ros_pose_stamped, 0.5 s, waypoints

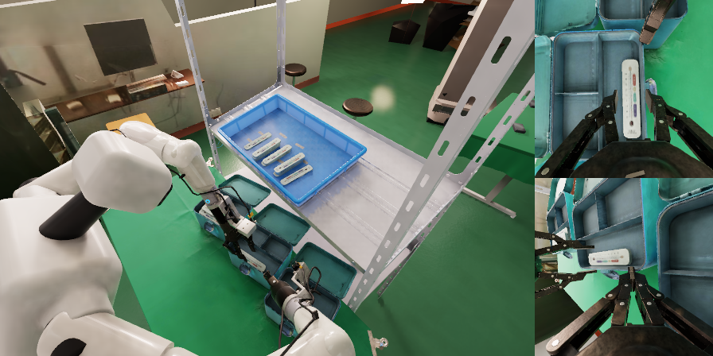R 426 -208 142, 18 69 -70, 12 -72 -68, 0. L 425 -105 149, 13 -47 -87, -96 -27 0, 43. Camera 178 -517 1047, 44 54 -72, 77 -64 0
right_pose: {position: {x: 0.4258, y: -0.2079, z: 0.1419}, orientation: {x: -0.922, y: -0.021, z: -0.108, w: 0.371}}
right_gripper: {position: 0.0000}
left_pose: {position: {x: 0.4253, y: -0.1054, z: 0.1487}, orientation: {x: 0.770, y: -0.585, z: 0.201, w: 0.154}}
left_gripper: {position: 0.0435}

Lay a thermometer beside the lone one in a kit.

right_pose: {position: {x: 0.4246, y: -0.2106, z: 0.1380}, orientation: {x: -0.924, y: -0.020, z: -0.105, w: 0.367}}
left_pose: {position: {x: 0.4492, y: -0.0715, z: 0.1951}, orientation: {x: 0.799, y: -0.546, z: 0.203, w: 0.149}}
